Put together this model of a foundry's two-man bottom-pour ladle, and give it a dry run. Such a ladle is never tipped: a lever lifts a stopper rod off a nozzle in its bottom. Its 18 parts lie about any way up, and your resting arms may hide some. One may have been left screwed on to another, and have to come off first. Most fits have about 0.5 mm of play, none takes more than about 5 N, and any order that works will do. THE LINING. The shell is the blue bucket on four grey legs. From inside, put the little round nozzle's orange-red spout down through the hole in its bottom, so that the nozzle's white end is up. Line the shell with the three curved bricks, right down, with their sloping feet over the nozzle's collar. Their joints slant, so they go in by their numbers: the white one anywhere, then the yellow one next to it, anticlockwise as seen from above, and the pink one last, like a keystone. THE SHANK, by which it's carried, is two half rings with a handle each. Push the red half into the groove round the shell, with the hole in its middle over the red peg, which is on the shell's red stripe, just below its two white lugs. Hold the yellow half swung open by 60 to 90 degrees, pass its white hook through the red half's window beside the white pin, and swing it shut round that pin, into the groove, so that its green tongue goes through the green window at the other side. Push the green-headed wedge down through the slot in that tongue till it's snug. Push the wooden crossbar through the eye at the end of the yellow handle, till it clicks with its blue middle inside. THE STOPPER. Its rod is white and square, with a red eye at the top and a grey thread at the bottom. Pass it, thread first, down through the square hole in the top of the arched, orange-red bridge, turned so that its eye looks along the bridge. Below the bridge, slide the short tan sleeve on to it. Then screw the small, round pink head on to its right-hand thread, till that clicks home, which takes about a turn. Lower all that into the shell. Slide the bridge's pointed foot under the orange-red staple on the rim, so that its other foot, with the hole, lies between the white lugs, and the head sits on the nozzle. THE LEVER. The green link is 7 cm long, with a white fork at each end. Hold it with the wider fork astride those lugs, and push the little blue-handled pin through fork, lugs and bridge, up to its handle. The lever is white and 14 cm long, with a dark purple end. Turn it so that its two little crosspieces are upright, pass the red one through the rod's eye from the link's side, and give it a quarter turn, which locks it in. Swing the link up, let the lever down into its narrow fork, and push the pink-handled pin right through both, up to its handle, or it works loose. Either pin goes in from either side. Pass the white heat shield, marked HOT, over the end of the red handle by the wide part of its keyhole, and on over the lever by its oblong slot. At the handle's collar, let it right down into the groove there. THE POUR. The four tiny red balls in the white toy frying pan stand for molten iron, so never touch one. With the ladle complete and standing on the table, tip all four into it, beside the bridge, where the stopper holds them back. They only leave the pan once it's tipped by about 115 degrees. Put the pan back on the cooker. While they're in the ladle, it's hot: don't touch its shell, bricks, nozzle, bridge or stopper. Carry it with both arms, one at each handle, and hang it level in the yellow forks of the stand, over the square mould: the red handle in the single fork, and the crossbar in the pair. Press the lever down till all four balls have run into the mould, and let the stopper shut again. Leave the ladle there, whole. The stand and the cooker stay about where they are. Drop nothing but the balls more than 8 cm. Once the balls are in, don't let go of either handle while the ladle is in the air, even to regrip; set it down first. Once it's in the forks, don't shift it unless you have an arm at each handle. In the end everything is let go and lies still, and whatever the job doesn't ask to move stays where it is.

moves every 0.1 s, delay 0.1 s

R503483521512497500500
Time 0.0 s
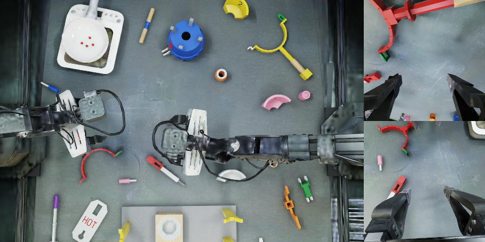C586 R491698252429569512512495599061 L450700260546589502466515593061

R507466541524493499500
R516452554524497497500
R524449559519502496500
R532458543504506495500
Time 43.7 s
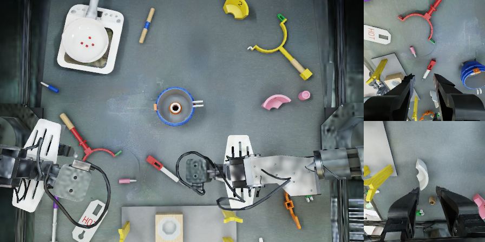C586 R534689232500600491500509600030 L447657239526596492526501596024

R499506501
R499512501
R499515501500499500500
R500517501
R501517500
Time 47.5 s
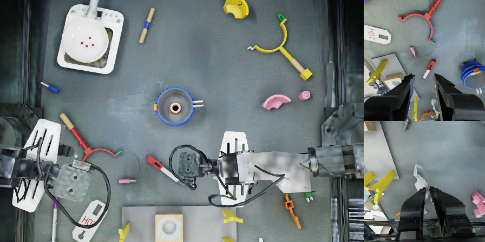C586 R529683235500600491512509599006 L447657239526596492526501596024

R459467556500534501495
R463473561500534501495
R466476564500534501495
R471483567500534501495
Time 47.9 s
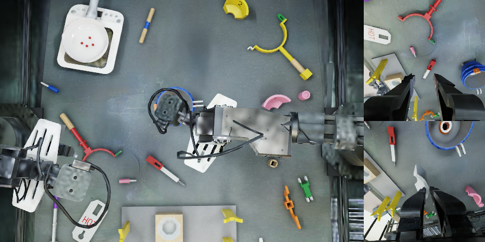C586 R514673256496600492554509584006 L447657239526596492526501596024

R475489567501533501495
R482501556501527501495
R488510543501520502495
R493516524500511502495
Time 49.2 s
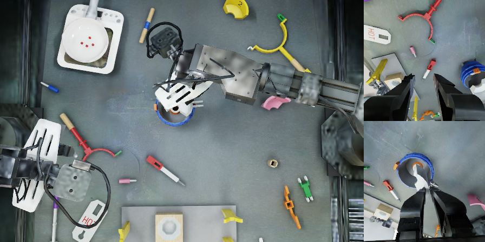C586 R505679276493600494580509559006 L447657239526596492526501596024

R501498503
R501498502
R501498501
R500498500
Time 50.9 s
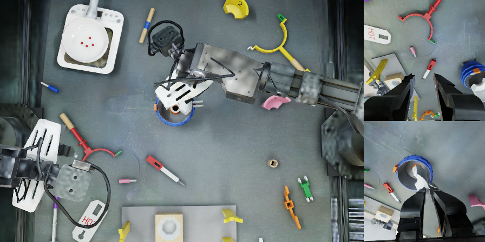C586 R505681278491600496582510557006 L447657239526596492526501596024

R502525501
R503527500
R503523499
R503517500
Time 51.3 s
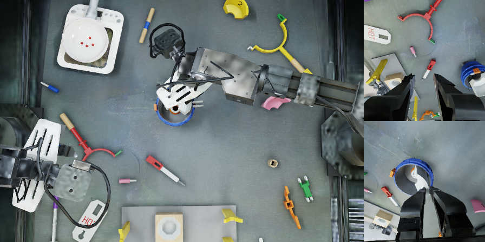C586 R505686278490599496582510557006 L447657239526596492526501596024

R503512499
R503511499
R503510499
R503510500
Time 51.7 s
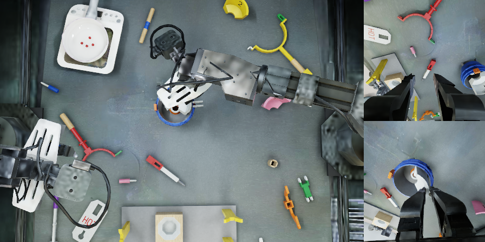C586 R505687278490599496582510557006 L447657239526596492526501596024

R502508500
R502505499
R501502500
hold
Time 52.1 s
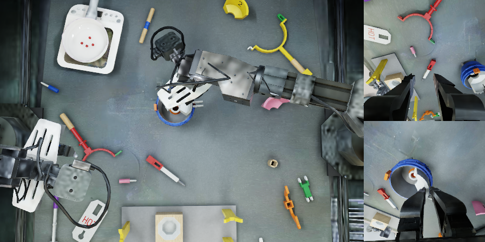C586 R506689278492600496582509557006 L447657239526596492526501596024

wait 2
R500502500
R499504500
R500506500
R500506500500501500495
R500505500
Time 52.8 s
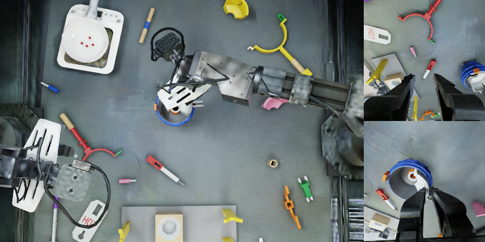C586 R506691278492600495582509557006 L447657239526596492526501596024

R500506500
R500504500
R499502500
hold
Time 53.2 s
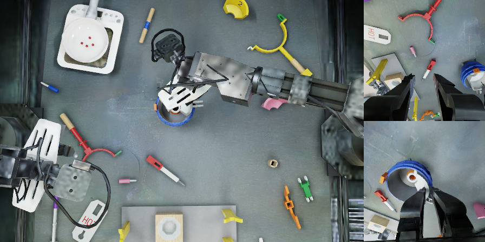C586 R506692278492600496582509557006 L447657239526596492526501596024

hold
hold
hold
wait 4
R500499500500500500514
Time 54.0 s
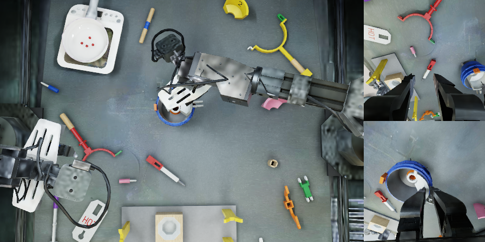C586 R506692278493600496582509556006 L447657239526596492526501596024

R500499500500500500505
hold
hold
hold
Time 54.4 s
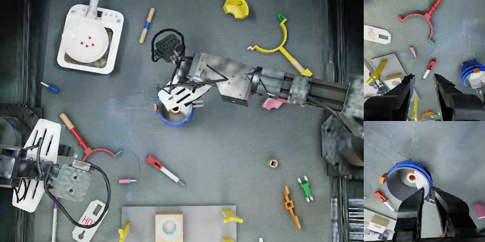C586 R506692278493600496582509556011 L447657239526596492526501596024

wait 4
R500487501
R502476501
R506467510501491502520
R509463517503482504520
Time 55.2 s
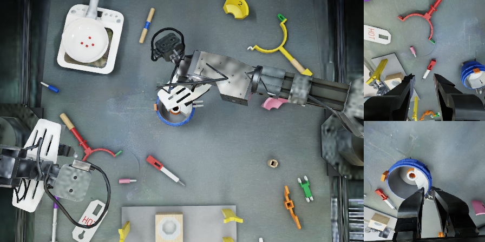C586 R507688278494600495580508559018 L447657239526596492526501596024

R513471530505470505512
R515481536507462506500
R517491539508458505500
R519496538508458505500
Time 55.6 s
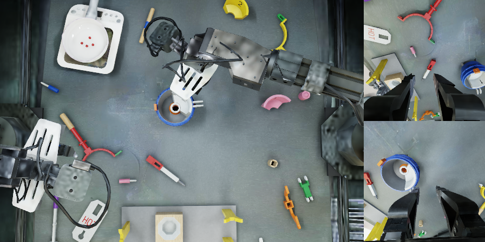C586 R510682288491600498552507585030 L447657239526596492526501596024

R521500537509458503500
R521502536509458503500
R521502535510458503500
R522503535510458502500
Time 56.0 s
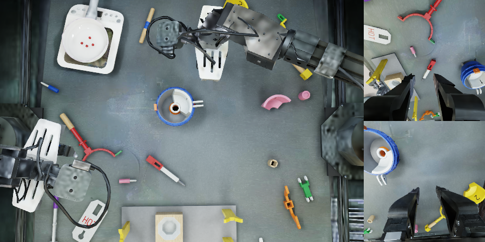C586 R517683303486599503492496600030 L447657239526596492526501596024

R523503534511459501500
R524504533511459500500
R524504531511458500500
R525505531511458499500
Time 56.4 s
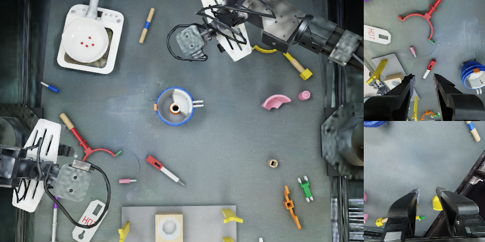C586 R523684314484598507447485583030 L447657239526596492526501596024

R526505530511459498500
R526505528512459497500
R526506526512459497500
R527506524512460496500
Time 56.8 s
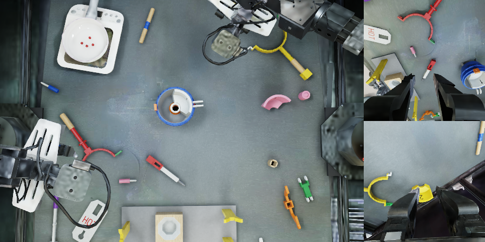C586 R530686325481597512411478540030 L447657239526596492526501596024

R528506523512460495500
R528507522512460494500
R529507521512460493500
R530508519512460492500
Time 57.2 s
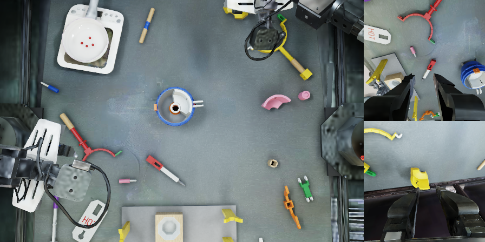C586 R539688336479596518404483479030 L447657239526596492526501596024

R521506511508475495500
R512504503503490498500
R505502497
R503502496
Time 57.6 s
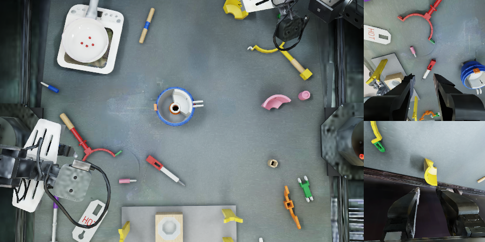C586 R544689340479596520410489459030 L447657239526596492526501596024

R502502495
R501502495
R501501497
R501501498
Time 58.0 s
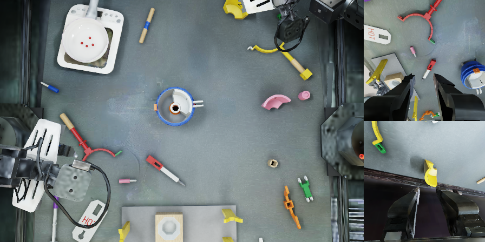C586 R544689339479596520410489458030 L447657239526596492526501596024

hold
hold
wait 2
R499509501
R498517503
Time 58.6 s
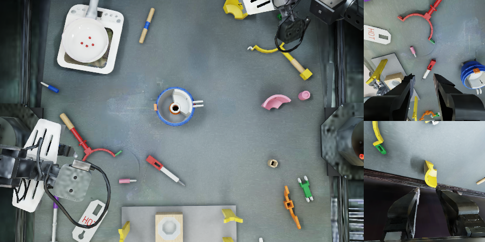C586 R544689338479596520410489458030 L447657239526596492526501596024

R498523504
R497526504
R497522503
R498518502
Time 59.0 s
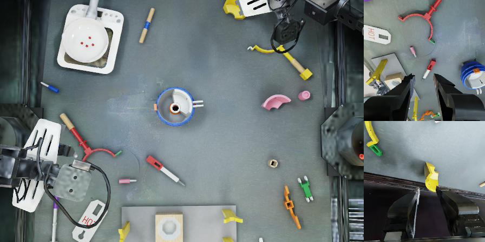C586 R543695340478596520410489458030 L447657239526596492526501596024

R498515502
R499515501
R499511500
R500508500
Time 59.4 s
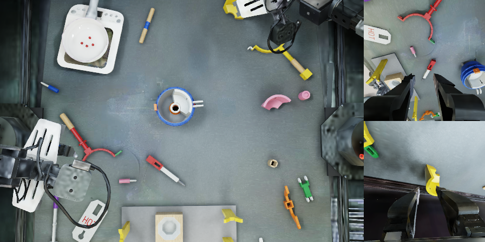C586 R543698341478596520410489458030 L447657239526596492526501596024

R500506499
R500506500
R500505500
R500505500
R500504500
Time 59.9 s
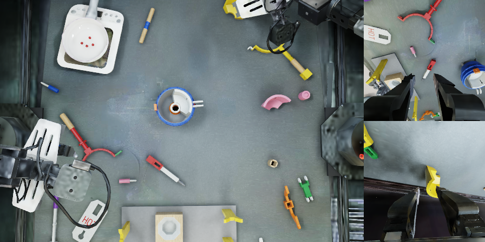C586 R543699341479596520410489458030 L447657239526596492526501596024

hold
hold
hold
hold
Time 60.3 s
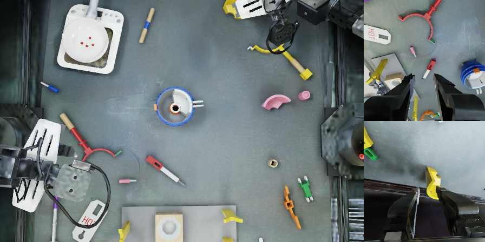C586 R543700341479596520410489458030 L447657239526596492526501596024

R500499500500500499471
R500499500500500499471
R500499500500501500483
R499499501500501500495
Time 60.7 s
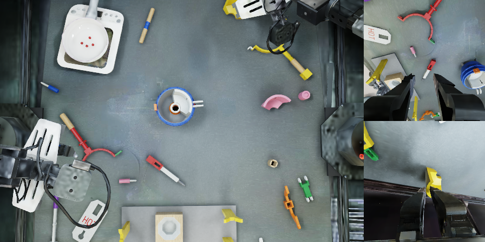C586 R543700340480596519410489458006 L447657239526596492526501596024

R499499500500501500495
R499499501500500500495
R499499500
hold
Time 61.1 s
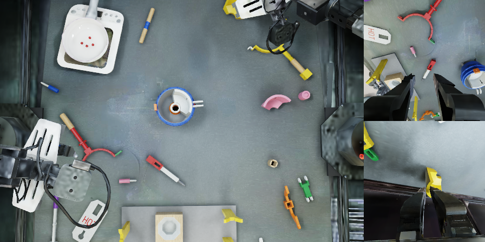C586 R543700340480596519410489458006 L447657239526596492526501596024

hold
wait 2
R499484500
R500468500
R494459497497511503495
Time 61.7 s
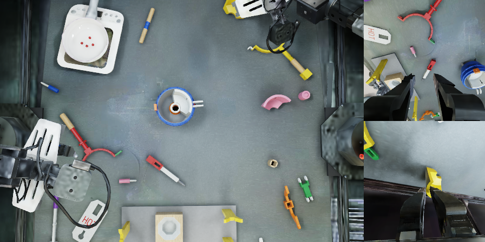C586 R543698340480596518410490458006 L447657239526596492526501596024

R489456496495522506495
R482465491491532508495
R479473488489538509495
R477480486488541508495
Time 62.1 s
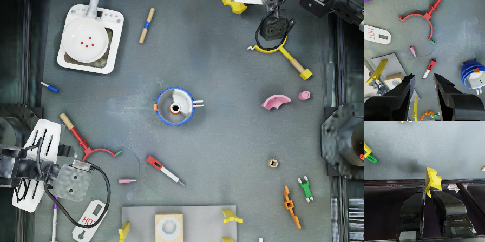C586 R538686338480597516402480495006 L447657239526596492526501596024

R477483485487541508495
R477487484486541507495
R477489483486542506495
R477490482486542505495
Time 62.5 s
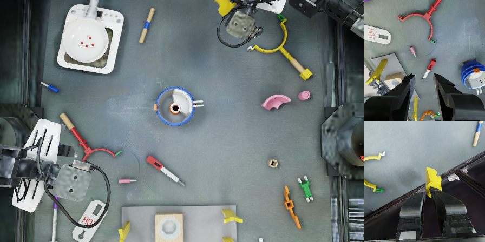C586 R532681334479597512413476543006 L447657239526596492526501596024

R476491480486542505495
R477491479485542504495
R477491478485542504495
R477490477486542503495
